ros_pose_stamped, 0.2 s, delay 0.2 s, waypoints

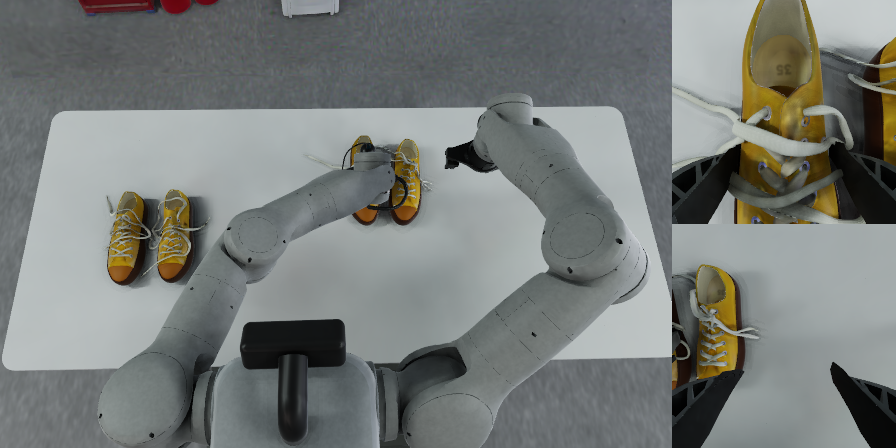R 499 -377 179, 17 -2 -98, -9 -100 0, 82. L 546 -144 32, 41 -1 -91, -3 -100 0, 77. Camera 14 -42 1157, 34 -2 -94, -2 -100 2
right_pose: {position: {x: 0.4990, y: -0.3772, z: 0.1793}, orientation: {x: 0.995, y: -0.045, z: 0.086, w: 0.005}}
right_gripper: {position: 0.0819}
left_pose: {position: {x: 0.5459, y: -0.1443, z: 0.0321}, orientation: {x: 0.977, y: -0.012, z: 0.211, w: 0.004}}
left_gripper: {position: 0.0771}

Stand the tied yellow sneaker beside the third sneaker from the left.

right_pose: {position: {x: 0.4995, y: -0.3768, z: 0.1795}, orientation: {x: 0.995, y: -0.043, z: 0.089, w: 0.006}}
right_gripper: {position: 0.0822}
left_pose: {position: {x: 0.5428, y: -0.1471, z: 0.0304}, orientation: {x: 0.978, y: -0.013, z: 0.207, w: 0.004}}
left_gripper: {position: 0.0822}
